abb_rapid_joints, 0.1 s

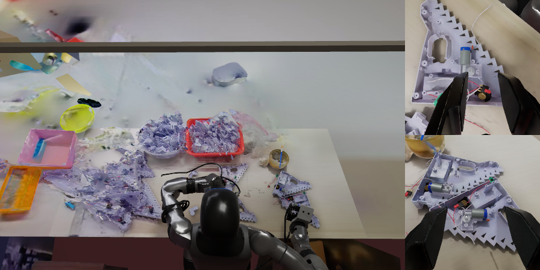R joints 60 -68 -12 -24 74 -26 -12, 164 -360 87, 85 -26 -46, -29 -96 1, 58. L joints -78 38 -71 -18 -22 33 -67, 155 -42 67, -42 -37 -83, -68 73 1, 30. Camera -120 45 1102, 54 3 -84, 5 -100 -1
T_ROB_R: MoveAbsJ [60.3,-67.7,-12.0,-24.3,74.0,-25.6,-12.0], vmax, fine, tool0;
T_ROB_R: g_MoveTo 57.8;
T_ROB_L: MoveAbsJ [-77.9,37.6,-71.0,-18.3,-21.6,33.2,-66.7], vmax, fine, tool0;
T_ROB_L: g_MoveTo 29.9;

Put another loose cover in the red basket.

T_ROB_R: g_MoveTo 59.4;
T_ROB_L: MoveAbsJ [-76.4,41.7,-70.9,-20.3,-21.6,30.5,-67.5], vmax, fine, tool0;
T_ROB_L: g_MoveTo 30.8;
